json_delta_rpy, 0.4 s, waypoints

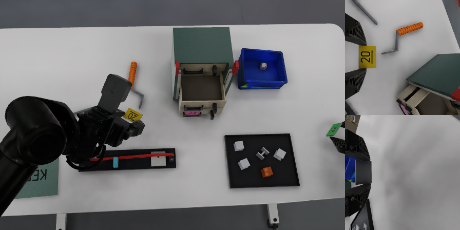R 458 -482 45, 52 50 -69, -76 64 -12, 43. L 491 89 63, 49 -27 -83, -49 -87 0, 43. Camera 174 11 858, 38 -4 -92, -2 -100 4

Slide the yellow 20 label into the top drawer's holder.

{"right": {"position": {"x": -4.0, "y": 7.8, "z": -29.0}, "rotation": {"roll": 9.7, "pitch": 0.6, "yaw": -5.1}, "grip": 0.33}, "left": {"position": {"x": 0.2, "y": 0.8, "z": 0.4}, "rotation": {"roll": 0.1, "pitch": -0.1, "yaw": 0.1}, "grip": 0.35}}
